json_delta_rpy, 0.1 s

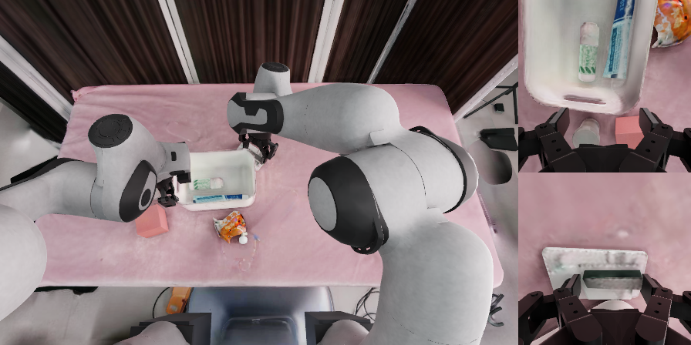R 572 -5 23, -27 20 -94, -59 -80 0, 64. L 415 211 163, 9 1 -100, -98 -16 -9, 76. Camera 146 -40 862, 40 2 -92, -1 -100 -3

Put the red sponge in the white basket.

{"right": {"position": {"x": -1.1, "y": -0.6, "z": 1.7}, "rotation": {"roll": -0.1, "pitch": 0.1, "yaw": 0.0}, "grip": 0.29}, "left": {"position": {"x": -14.2, "y": 19.5, "z": -10.0}, "rotation": {"roll": 0.0, "pitch": 1.0, "yaw": 1.7}, "grip": 1.00}}
